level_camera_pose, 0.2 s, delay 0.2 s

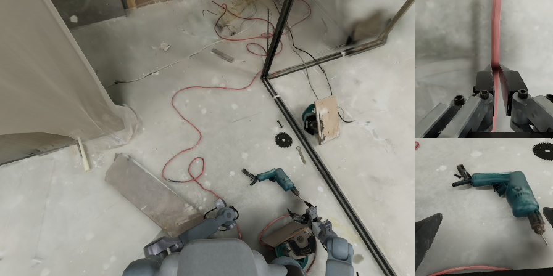R 468 1290 242, -33 59 74, 91 -1 41, 101. L 126 1494 246, 13 96 25, 82 -25 52, 8. Camera 1524, 0 90 45, 100 0 0
R617822311467559574591499541101 L531873311513596525582475552008

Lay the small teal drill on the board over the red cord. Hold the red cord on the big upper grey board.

L533874310513596525582476551036
